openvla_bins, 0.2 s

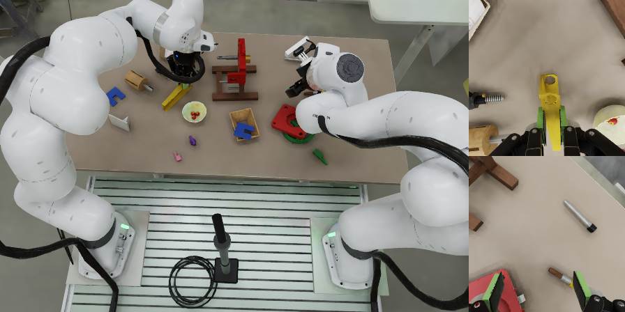R 219 -246 1153, -16 -12 98, 79 -61 6, 88. L -182 -255 1219, -17 55 81, 79 57 -22, 22. Camera 1076, 1 -38 -92

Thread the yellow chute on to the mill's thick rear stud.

128 128 128 128 128 128 255 128 124 117 128 128 128 1
